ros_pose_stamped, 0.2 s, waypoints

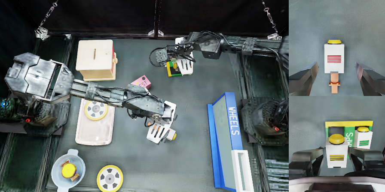R 226 -109 77, 18 2 -98, 97 16 18, 40. L -69 -49 74, -8 -19 -98, -91 42 -1, 58. Camera -201 28 784, 36 2 -93, 4 -100 -1
right_pose: {position: {x: 0.2259, y: -0.1093, z: 0.0771}, orientation: {x: 0.646, y: 0.758, z: 0.066, w: 0.063}}
right_gripper: {position: 0.0395}
left_pose: {position: {x: -0.0686, y: -0.0486, z: 0.0739}, orientation: {x: 0.535, y: -0.838, z: 0.059, w: 0.088}}
left_gripper: {position: 0.0579}

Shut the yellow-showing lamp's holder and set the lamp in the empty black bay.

right_pose: {position: {x: 0.2318, y: -0.1052, z: 0.0704}, orientation: {x: 0.656, y: 0.749, z: 0.075, w: 0.061}}
right_gripper: {position: 0.0000}
left_pose: {position: {x: -0.0646, y: -0.0498, z: 0.0689}, orientation: {x: 0.539, y: -0.836, z: 0.062, w: 0.088}}
left_gripper: {position: 0.0590}
